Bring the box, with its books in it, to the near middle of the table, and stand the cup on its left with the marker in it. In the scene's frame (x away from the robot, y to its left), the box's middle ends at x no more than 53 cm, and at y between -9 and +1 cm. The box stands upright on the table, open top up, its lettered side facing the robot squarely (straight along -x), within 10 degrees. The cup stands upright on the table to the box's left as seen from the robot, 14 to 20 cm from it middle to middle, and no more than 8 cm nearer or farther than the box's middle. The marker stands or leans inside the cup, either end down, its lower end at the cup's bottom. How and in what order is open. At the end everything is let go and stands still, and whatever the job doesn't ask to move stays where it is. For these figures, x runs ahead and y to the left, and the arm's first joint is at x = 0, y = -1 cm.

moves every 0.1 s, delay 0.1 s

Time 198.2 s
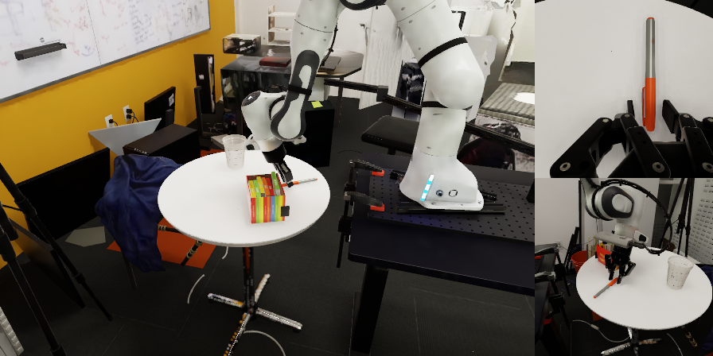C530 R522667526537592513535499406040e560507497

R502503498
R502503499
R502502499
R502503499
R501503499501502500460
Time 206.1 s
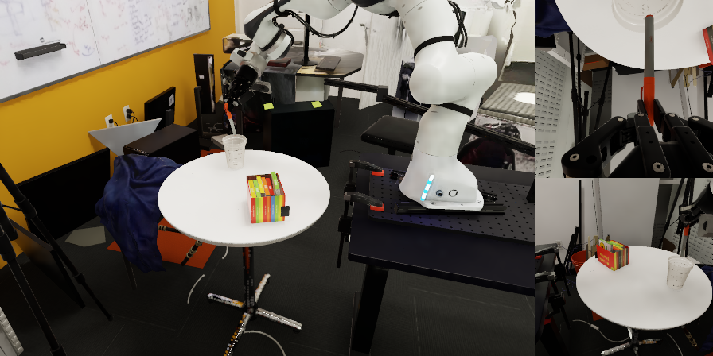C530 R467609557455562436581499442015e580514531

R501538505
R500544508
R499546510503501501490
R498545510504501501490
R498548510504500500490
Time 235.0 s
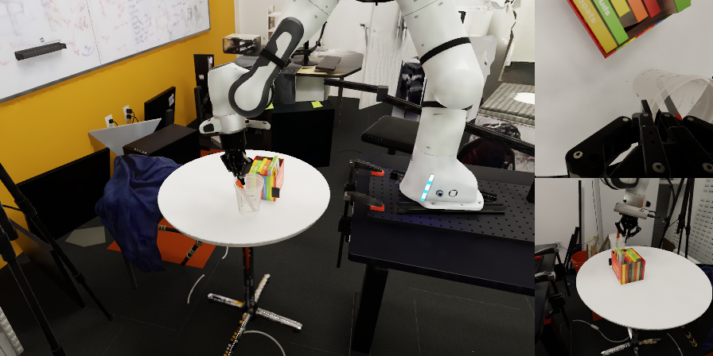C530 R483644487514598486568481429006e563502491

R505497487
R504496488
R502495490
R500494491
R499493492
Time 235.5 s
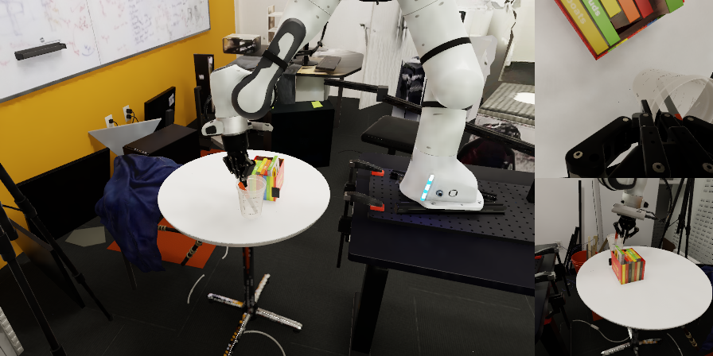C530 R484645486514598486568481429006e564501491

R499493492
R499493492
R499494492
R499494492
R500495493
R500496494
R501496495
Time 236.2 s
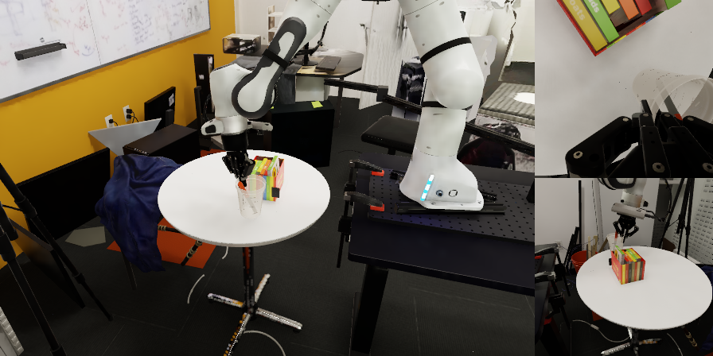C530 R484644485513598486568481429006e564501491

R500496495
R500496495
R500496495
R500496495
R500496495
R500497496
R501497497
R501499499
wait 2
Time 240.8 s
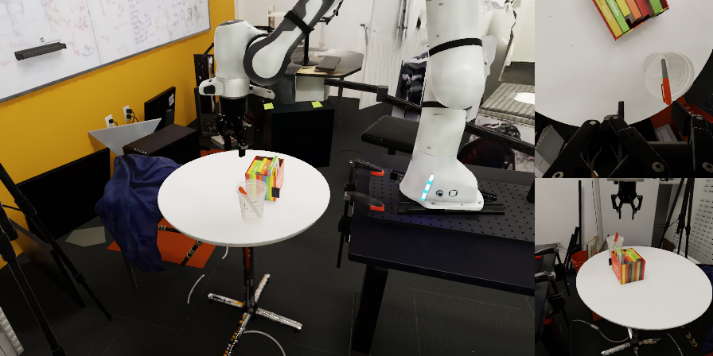C530 R479617486499600499571499429059e581488484

R507496504
R507496504
R507496504
R507496504
R507496503
R506496502
R505496500
R503497500
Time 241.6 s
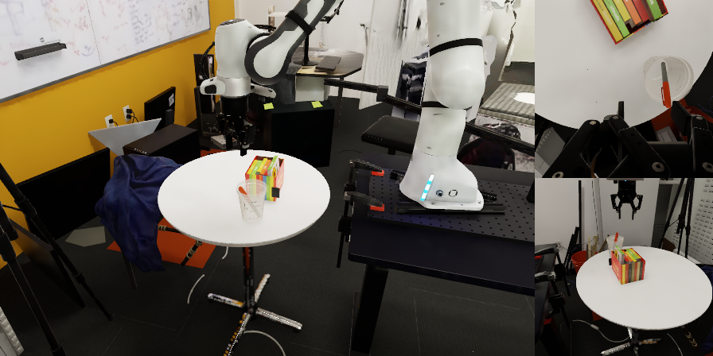C530 R480616487500600500570500429059e581487484

R502499500
hold
hold
hold
hold
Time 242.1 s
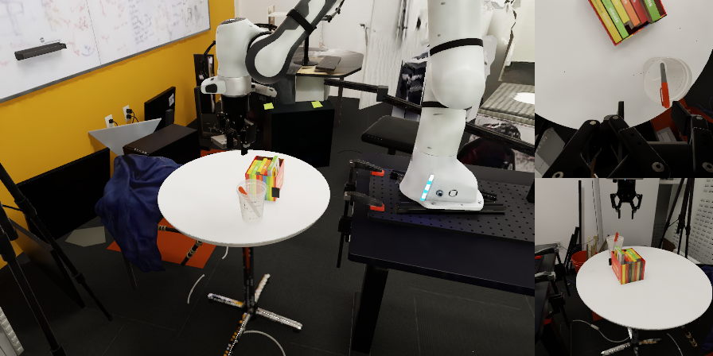C530 R481616487500600500570500429059e582487484

hold
hold
hold
hold
hold
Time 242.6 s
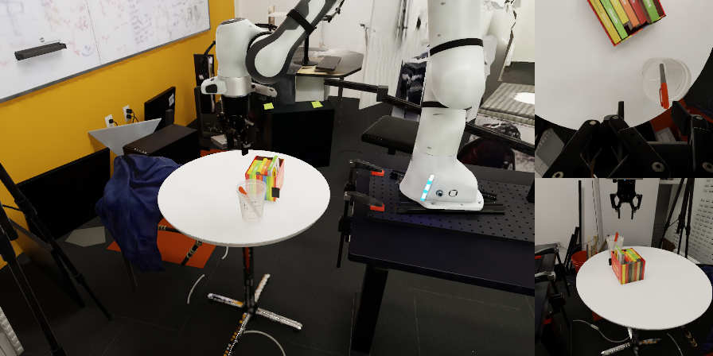C530 R481616487501600500570500429059e582487484

hold
hold
hold
hold
hold
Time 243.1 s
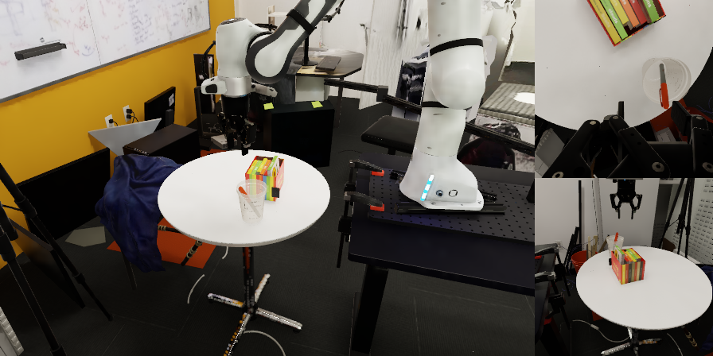C530 R481616487501600500570500429059e582487484

done
